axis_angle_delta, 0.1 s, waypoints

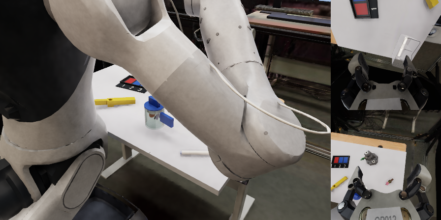R 454 -234 268, 81 14 -57, 17 -98 0, 126. L 331 324 156, 15 -18 -97, -97 -20 -12, 101. Camera -253 -539 490, 67 52 -53, 61 -79 0

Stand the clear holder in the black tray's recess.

left position: -1.7 0.4 -0.5; rotation: 0.57 0.35 -0.74 5.8; gripper: 9.8
